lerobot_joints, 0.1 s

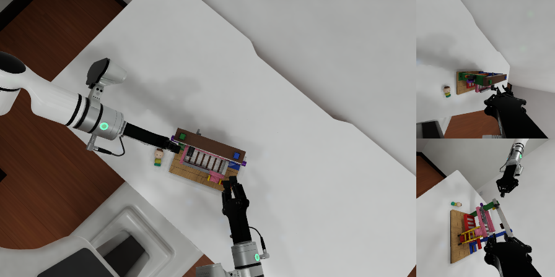R joints 5 93 39 71 -1 34 -212, 339 -69 177, 57 77 -30, 52 -6 85, 29. L joints -43 -56 -13 -111 -29 -2 52, 310 74 239, 30 -68 -66, 29 -60 75, 0. Camera 319 -14 843, 9 9 -99, 68 -73 0
{"right_j1.pos": 5.2, "right_j2.pos": 93.3, "right_j3.pos": 38.9, "right_j4.pos": 70.9, "right_j5.pos": -1.0, "right_j6.pos": 33.8, "right_j7.pos": -211.8, "right_grip.pos": 46, "left_j1.pos": -43.4, "left_j2.pos": -55.9, "left_j3.pos": -13.4, "left_j4.pos": -110.6, "left_j5.pos": -29.2, "left_j6.pos": -2.2, "left_j7.pos": 52.3, "left_grip.pos": 0}

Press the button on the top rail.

{"right_j1.pos": 6.7, "right_j2.pos": 88.3, "right_j3.pos": 36.3, "right_j4.pos": 77.6, "right_j5.pos": 2.2, "right_j6.pos": 25.5, "right_j7.pos": -203.8, "right_grip.pos": 54, "left_j1.pos": -53.6, "left_j2.pos": -58.1, "left_j3.pos": -9.8, "left_j4.pos": -110.4, "left_j5.pos": -32.5, "left_j6.pos": 2.9, "left_j7.pos": 49.3, "left_grip.pos": 0}
